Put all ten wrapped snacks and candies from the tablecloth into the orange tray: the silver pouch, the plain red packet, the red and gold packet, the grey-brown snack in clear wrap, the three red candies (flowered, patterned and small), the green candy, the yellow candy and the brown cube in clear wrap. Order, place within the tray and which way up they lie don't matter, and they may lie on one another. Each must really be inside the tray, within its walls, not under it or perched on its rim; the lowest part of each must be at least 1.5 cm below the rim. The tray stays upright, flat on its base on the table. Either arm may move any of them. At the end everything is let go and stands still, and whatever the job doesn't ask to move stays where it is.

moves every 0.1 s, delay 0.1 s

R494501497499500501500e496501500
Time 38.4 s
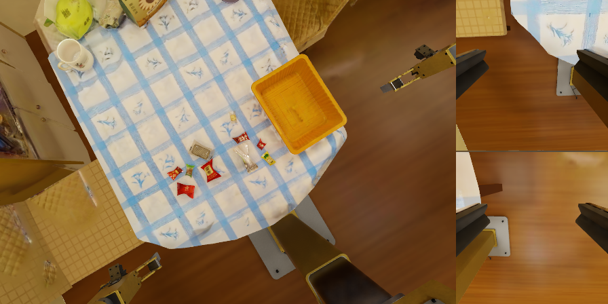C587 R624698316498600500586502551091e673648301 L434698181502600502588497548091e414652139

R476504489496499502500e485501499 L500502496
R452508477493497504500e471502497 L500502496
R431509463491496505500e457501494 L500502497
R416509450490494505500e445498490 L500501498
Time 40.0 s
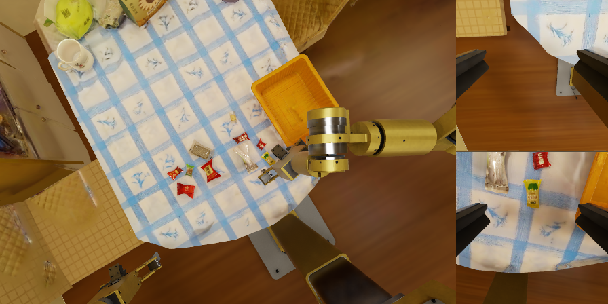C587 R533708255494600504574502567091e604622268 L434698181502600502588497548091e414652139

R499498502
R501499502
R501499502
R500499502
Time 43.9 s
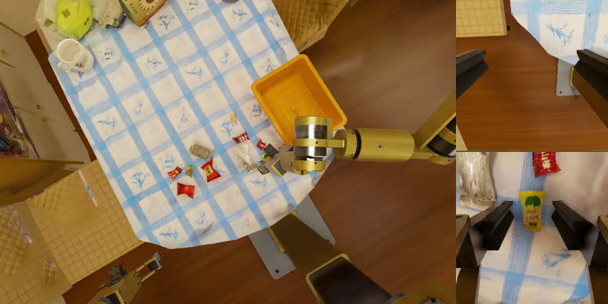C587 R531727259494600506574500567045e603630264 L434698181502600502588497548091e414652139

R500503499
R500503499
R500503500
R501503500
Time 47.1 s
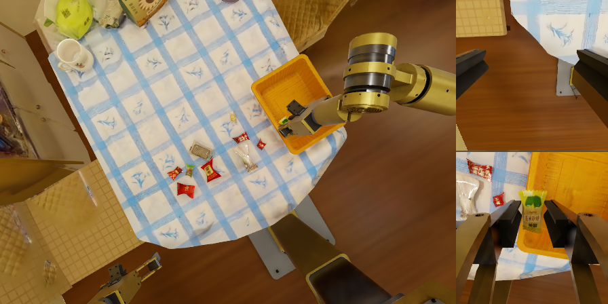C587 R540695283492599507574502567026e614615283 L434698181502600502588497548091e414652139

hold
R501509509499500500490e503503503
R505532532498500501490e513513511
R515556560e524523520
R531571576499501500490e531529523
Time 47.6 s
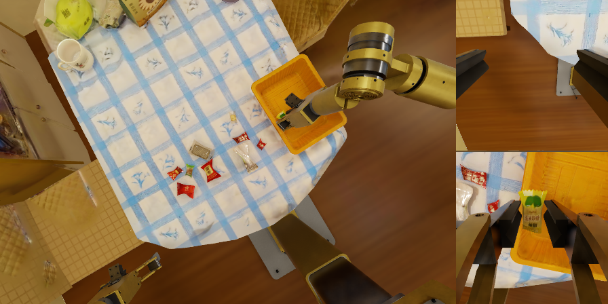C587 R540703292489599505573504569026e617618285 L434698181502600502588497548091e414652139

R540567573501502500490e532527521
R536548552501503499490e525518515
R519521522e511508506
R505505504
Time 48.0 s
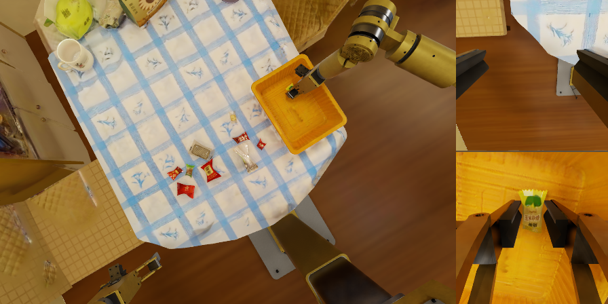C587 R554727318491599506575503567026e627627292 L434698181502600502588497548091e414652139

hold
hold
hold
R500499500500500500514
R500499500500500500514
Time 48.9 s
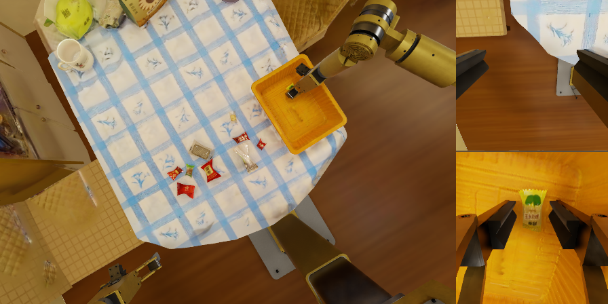C587 R554726318490599506575503567038e627627292 L434698181502600502588497548091e414652139

hold
R498487497
R496473494
R489462484502496501500
R483458474503493500500
R481464471503491500511
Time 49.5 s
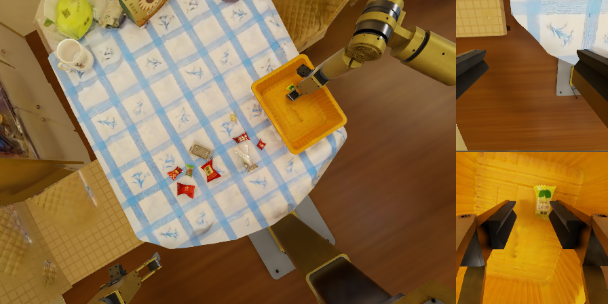C587 R551713311491599507571502570038e626622292 L434698181502600502588497548091e414652139

R480471471503491501511
R488485483502495500507
R495495495
hold
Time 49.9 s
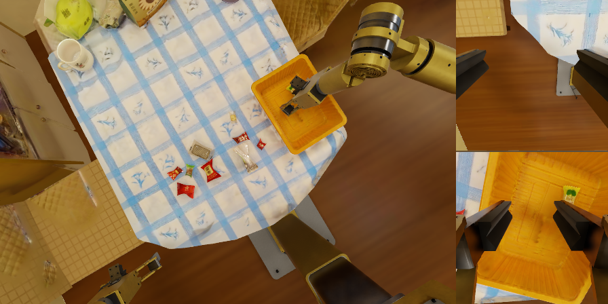C587 R545705303489599509565501576048e622618290 L434698181502600502588497548091e414652139

hold
hold
R494502491501498500500e495502496
R479506467502494500500e481505483
R464510439503491499500e466507466
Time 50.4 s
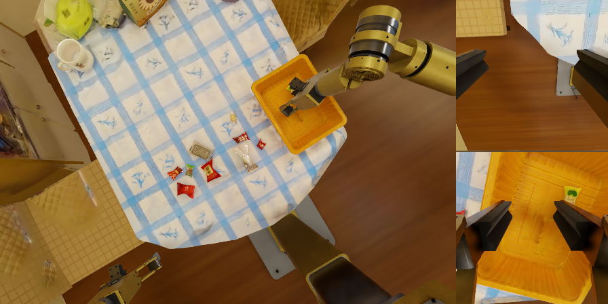C587 R543706301489599510564499577048e620618287 L434698181502600502588497548091e414652139

R458510419503488499500e458508454
R463507419502488500500e465508455
R475504442502492501500e477505468
R490502474500496501500e491502487
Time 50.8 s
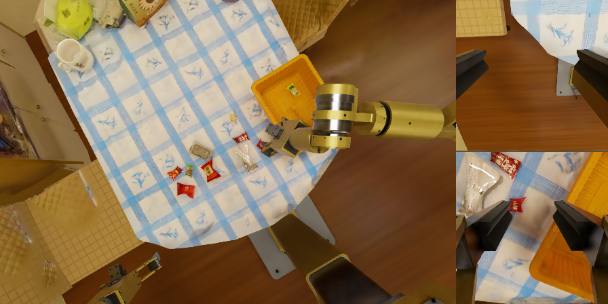C587 R528708272488598513552495585048e607621273 L434698181502600502588497548091e414652139

R498501493
hold
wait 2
R499506501
R499512501
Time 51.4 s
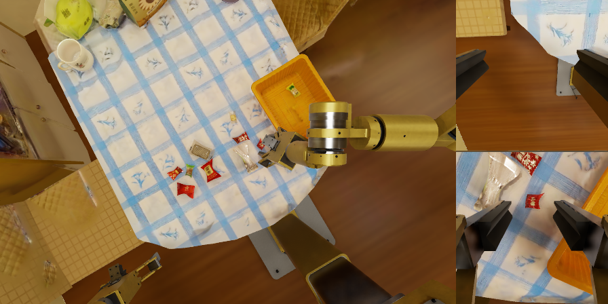C587 R526709268487598512550496586048e605621270 L434698181502600502588497548091e414652139

R500513501
R500513501
R499514501
R499513501
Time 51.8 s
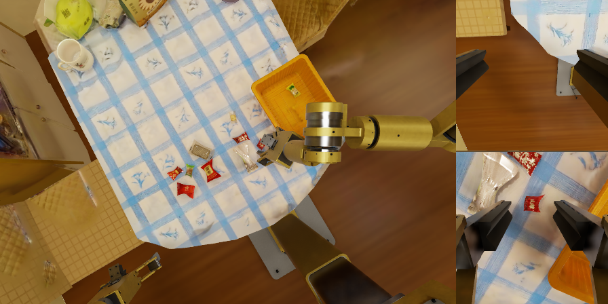C587 R526714269487598512551496586048e605624270 L434698181502600502588497548091e414652139

R500513501
R499515501
R499514501
R499513500
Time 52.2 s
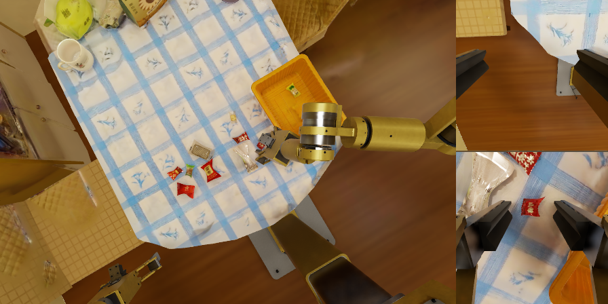C587 R525720270487598513551496586048e605626269 L434698181502600502588497548091e414652139

R499514501
R499514500
R500511500
R500509500
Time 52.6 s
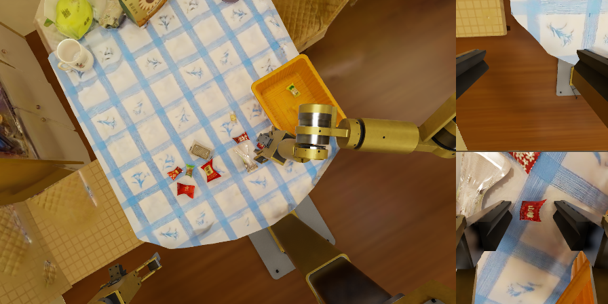C587 R525725271487598512551496586048e604628267 L434698181502600502588497548091e414652139

R500505500500500499460
R500502499500500499460
R499500498500500500463
R500500500500500500476
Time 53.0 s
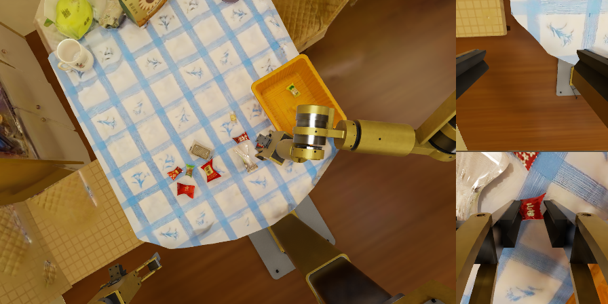C587 R525728271488598512551495586025e604629266 L434698181502600502588497548091e414652139

R500500500500500500476
R500500500500500500476
R500487501
R500474501
R500459506500503502490
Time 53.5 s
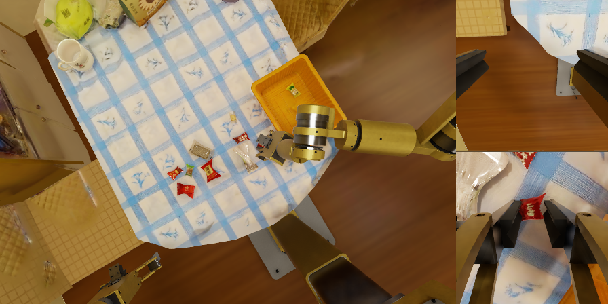C587 R526725271489599512550495586025e604628267 L434698181502600502588497548091e414652139

R502451509500505503490
R504450518500505503490
R505452523500505503490
R507461527500506503490
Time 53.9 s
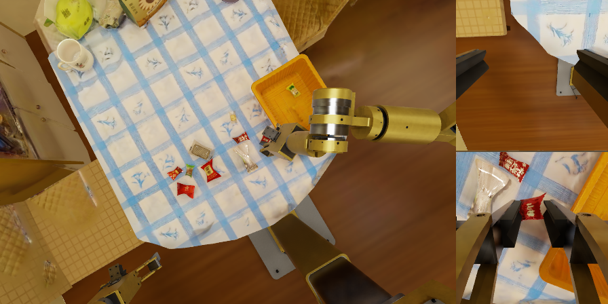C587 R527706274486598512556497583025e606620273 L434698181502600502588497548091e414652139

R508469529499506503490
R506483519500504502490
R501495507
hold
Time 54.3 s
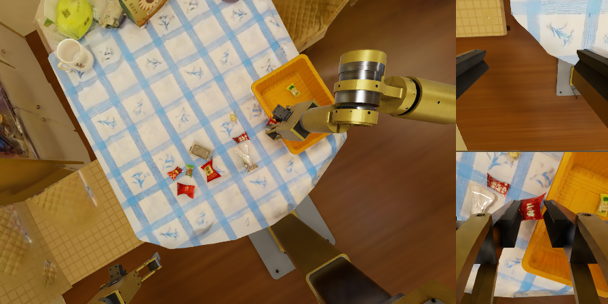C587 R529695284484598513562500579025e611615279 L434698181502600502588497548091e414652139

hold
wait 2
R504516522498502501490e510508511
R518551572497507504490e533525531
R545580614498512504490e554538544
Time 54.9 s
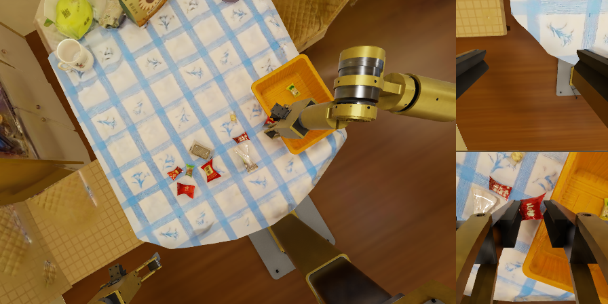C587 R528700289480597511562503579025e614617281 L434698181502600502588497548091e414652139

R553569599499512502490e549532533
R532533547500507500490e524515514
R510509511
hold
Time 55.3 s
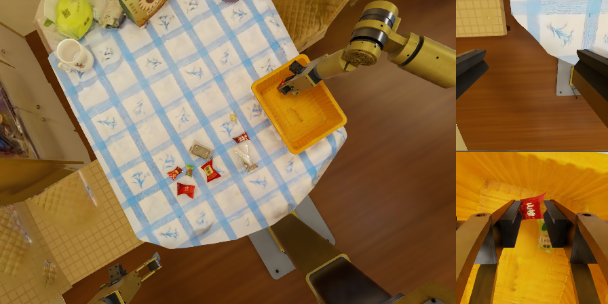C587 R544722321480597513571505570025e629627293 L434698181502600502588497548091e414652139

hold
hold
R500506500
R500512500
R501509499500500500514
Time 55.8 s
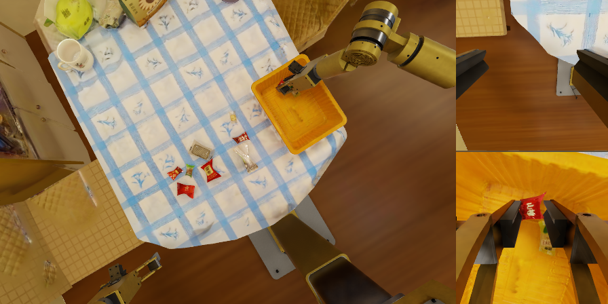C587 R543722321479597514571505570025e629627293 L434698181502600502588497548091e414652139

R501503499499500499514
R501501500500500499513
hold
hold
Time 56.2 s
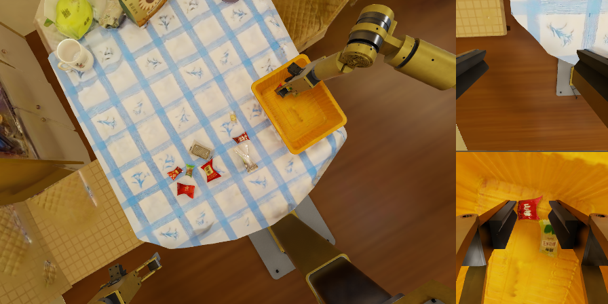C587 R543724320480597513571505570037e628628292 L434698181502600502588497548091e414652139

hold
hold
R497489494
R495477487
R488468476502500502500
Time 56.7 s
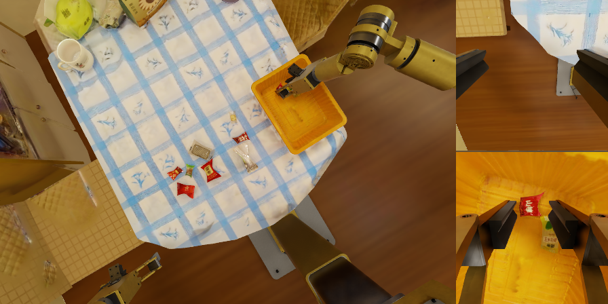C587 R544722319481597513571505570037e628627292 L434698181502600502588497548091e414652139

R483465467504500504500
R482467463505499504517
R482468461506499504517
R483472463506499504527
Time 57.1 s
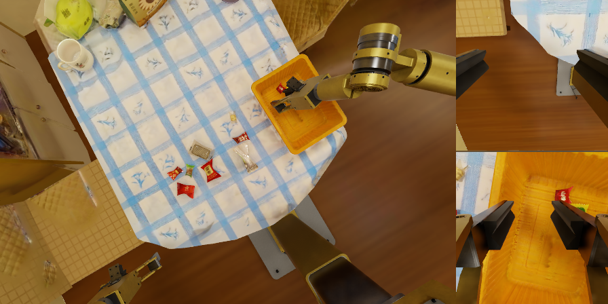C587 R537708304476595518572505569047e627623292 L434698181502600502588497548091e414652139

R484475466506498503519
R491486481503498502512
R496496494
hold
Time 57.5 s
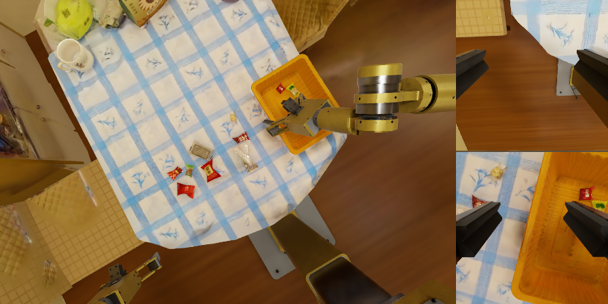C587 R532700292472593523570504571070e623620290 L434698181502600502588497548091e414652139

hold
hold
R497505493501501499500e493502494
R488516472503501499500e479506481
R477526444505500501500e466512466
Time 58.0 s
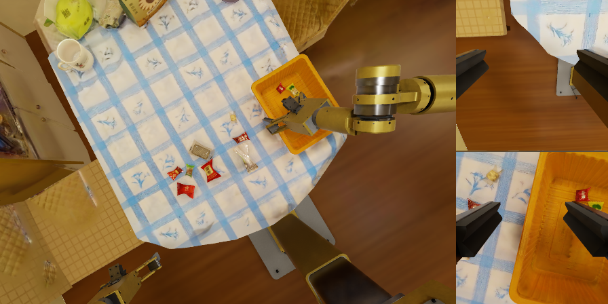C587 R531701292473593526572502569070e620621287 L434698181502600502588497548091e414652139

R471530423507499503500e459516453
R470525417507498505500e460515447
R473516423505496506500e468511451
R483508446503496504500e481507466
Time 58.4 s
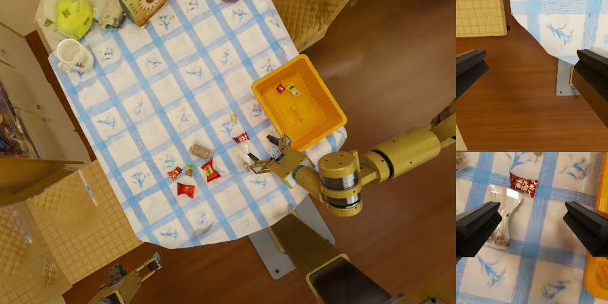C587 R520711264468588534573500569070e607625271 L434698181502600502588497548091e414652139

R493503475e492503484
R498501493
hold
hold
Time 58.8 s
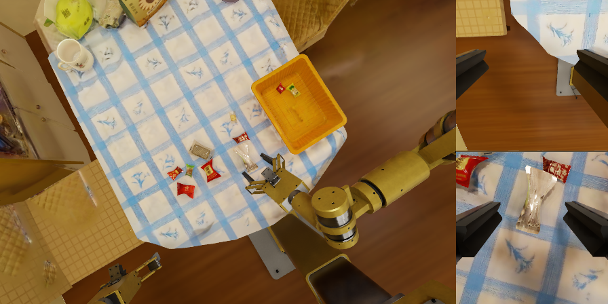C587 R517713253464587534571501571070e602627264 L434698181502600502588497548091e414652139

hold
R499506502
R497511505
R498510504
R498510504
R497511505
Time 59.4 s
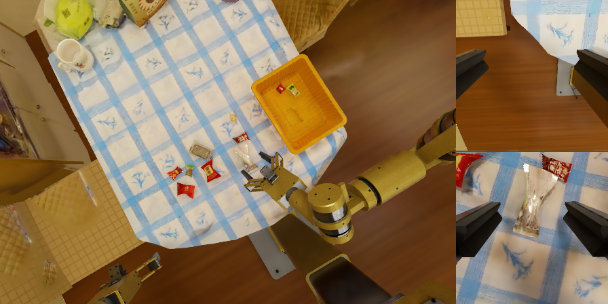C587 R516716255465587535571501571070e603629263 L434698181502600502588497548091e414652139

R498509504
R497510504
R496512505e502513497
R498510503e502512497
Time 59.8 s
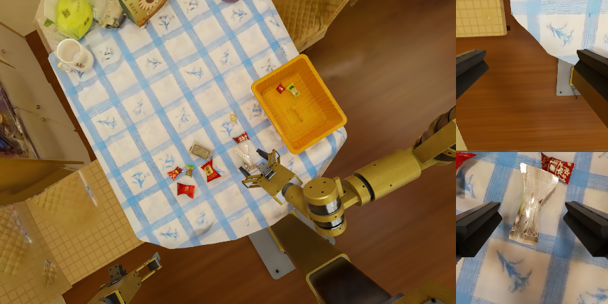C587 R514720258464587535571501571070e603631263 L434698181502600502588497548091e414652139

R498512501
R496512504
R497509503
R498507502
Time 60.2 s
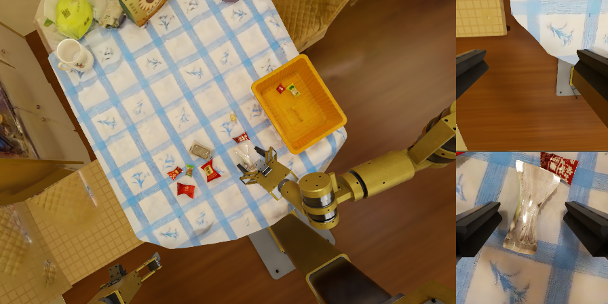C587 R513725260465587535571500570070e603635262 L434698181502600502588497548091e414652139

R497507502
R499505501500500500460
R500501500500500500460
R500500500500500500460
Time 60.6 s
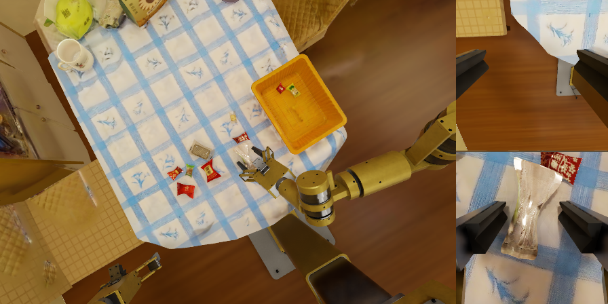C587 R512727260465587535571500570053e603636261 L434698181502600502588497548091e414652139

R500500500500500500460
R500500500500500500460
R500500500500500500460
R502487503
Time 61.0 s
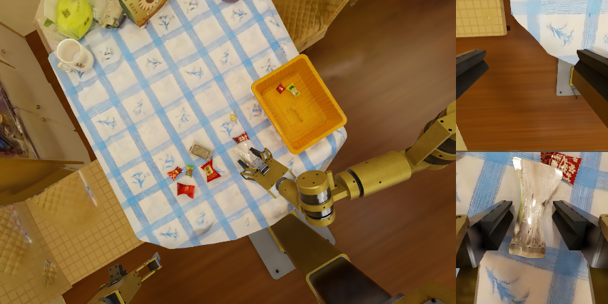C587 R512727260465587535571500570046e604635262 L434698181502600502588497548091e414652139

R504474505
R510463514500497499490e509487523
R516456522500494498490e515482533
R519455528500493498490
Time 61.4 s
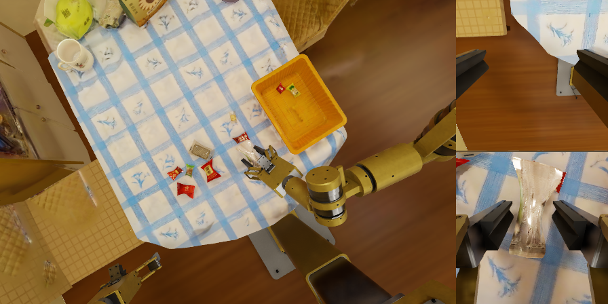C587 R516717262465588533568499573046e606631267 L434698181502600502588497548091e414652139

R519457531501493498490
R522457533501494498490
R523458533501493497490
R523459533501493497490
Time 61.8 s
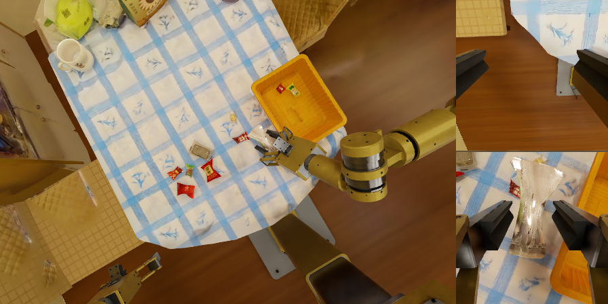C587 R525700273466589529559496581046e614621281 L434698181502600502588497548091e414652139

R523460533500494498490
R521464531500494498490
R519469529501494498490
R511482516501497499490
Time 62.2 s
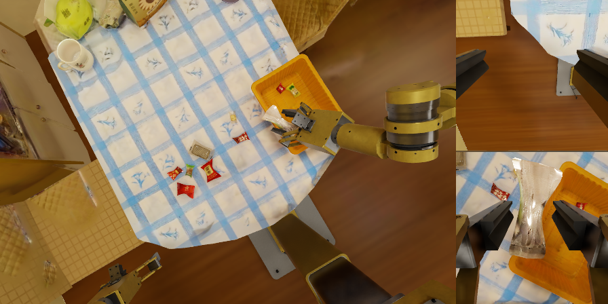C587 R534685285467591526549493587046e623612291 L434698181502600502588497548091e414652139

R503493507
hold
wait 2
R501509504499498499490e504507503
R505533514498495498490e513525508
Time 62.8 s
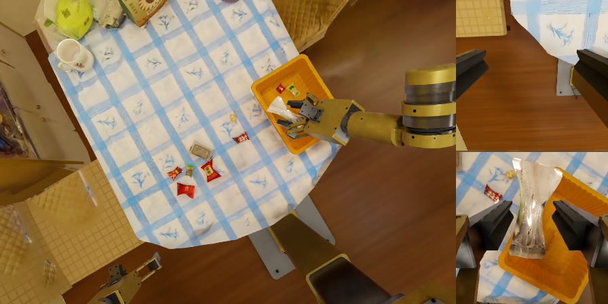C587 R536681288466591526547492588046e628612294 L434698181502600502588497548091e414652139

R514562527498493497490e527546513
R528583535499492496490e538558514
R540590536499491495490e545558511
R544580531500492494490e542548506
